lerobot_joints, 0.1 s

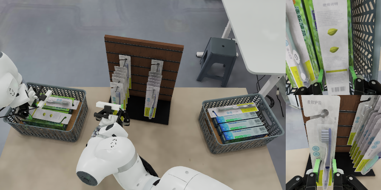R joints 49 28 1 -93 -86 124 117, 635 71 194, 93 -19 -30, -20 -98 0, 20. L joints 4 20 -1 -94 1 114 106, 659 453 117, -1 0 -100, -98 20 1, 50. Camera 146 5 956, 59 -4 -81, -2 -100 3
{"right_j1.pos": 48.9, "right_j2.pos": 28.2, "right_j3.pos": 0.9, "right_j4.pos": -93.0, "right_j5.pos": -86.1, "right_j6.pos": 123.9, "right_j7.pos": 117.3, "right_grip.pos": 25, "left_j1.pos": 4.4, "left_j2.pos": 19.6, "left_j3.pos": -0.8, "left_j4.pos": -94.2, "left_j5.pos": 0.8, "left_j6.pos": 114.4, "left_j7.pos": 106.2, "left_grip.pos": 61}

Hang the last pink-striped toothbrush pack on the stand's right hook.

{"right_j1.pos": 48.6, "right_j2.pos": 30.9, "right_j3.pos": -0.5, "right_j4.pos": -90.4, "right_j5.pos": -89.2, "right_j6.pos": 124.4, "right_j7.pos": 119.1, "right_grip.pos": 49, "left_j1.pos": 4.3, "left_j2.pos": 19.1, "left_j3.pos": -0.8, "left_j4.pos": -93.9, "left_j5.pos": 0.8, "left_j6.pos": 113.6, "left_j7.pos": 106.2, "left_grip.pos": 12}
